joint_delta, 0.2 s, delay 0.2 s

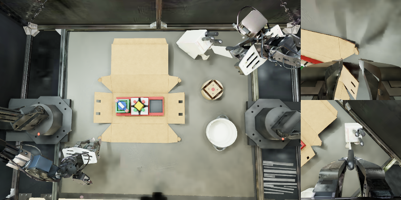R joints -44 -28 28 -4 59 1, 229 -243 254, 38 35 -86, 73 -68 5, 13. L joints -50 -6 54 37 55 13, -84 250 53, 37 -31 -87, -2 94 -35, 27. Camera 4 4 860, 10 3 -99, 2 -100 -3

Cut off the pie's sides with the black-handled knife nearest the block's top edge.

R584475581441524647487 L500500500500500500501
